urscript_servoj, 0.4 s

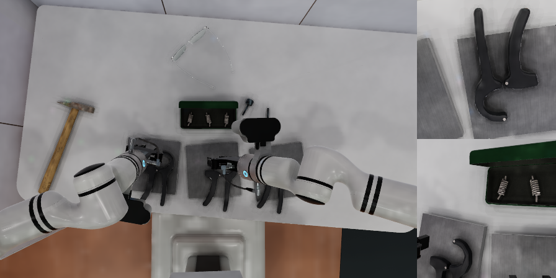R joints 57 82 -158 -94 74 35 66, 294 -26 93, 9 46 -88, 5 -89 -46, 28. L joints -44 -92 134 100 134 81 -59, 324 146 96, 21 -5 -98, 24 97 1, 28. Camera 303 -5 868, 6 0 -100, -2 -100 0
servoj([0.9870, 1.4246, -2.7600, -1.6361, 1.2951, 0.6028, 1.1553]) # right
rq_move(139) # right
servoj([-0.7652, -1.6079, 2.3339, 1.7399, 2.3386, 1.4115, -1.0254]) # left
rq_move(141) # left

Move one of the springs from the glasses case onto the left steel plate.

servoj([1.0869, 1.3653, -2.7623, -1.6533, 1.2832, 0.7954, 1.1960]) # right
rq_move(134) # right
servoj([-0.8685, -1.7314, 2.3394, 1.5879, 2.4359, 1.3641, -1.0696]) # left
rq_move(139) # left
